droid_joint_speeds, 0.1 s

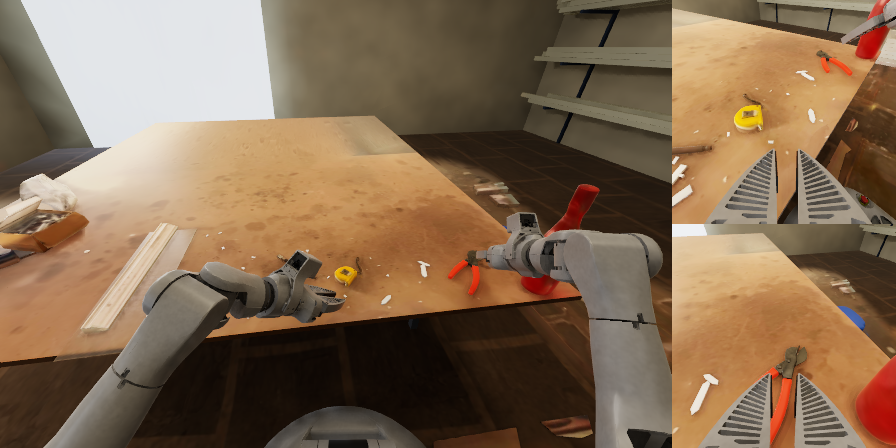R joints -64 -14 17 -120 11 -79 5, 485 -405 95, 76 -10 -64, -13 -99 0, 31. L joints 73 27 14 -135 -8 70 -29, 354 26 67, 53 -55 -65, -71 -70 1, 25. Base. Camera -113 26 598, 84 0 -55, 0 -100 0

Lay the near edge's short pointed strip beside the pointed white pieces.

[0.00, 0.00, 0.00, 0.00, 0.00, 0.00, 0.00, 0.73, -0.24, -0.40, 0.48, 0.09, 0.14, 0.22, 0.34, 0.79, 0.000, 0.000, 0.00]
